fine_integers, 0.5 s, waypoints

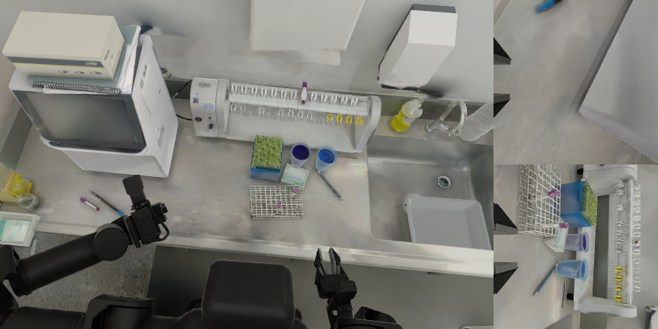R 257 -224 115, 95 16 -27, 17 -99 0, 29. L 344 314 108, 43 17 -89, 45 -89 4, 30. Camera 62 6 1159, 41 3 -91, 9 -100 1
25700,-22358,11494,-24193,-1984,-18259,2932,34419,31364,10755,-29038,-7048,-7239,3019

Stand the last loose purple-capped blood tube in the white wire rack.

25695,-22347,11473,-24194,-1974,-18253,3010,35464,50927,7394,-27980,-14161,-2114,3044
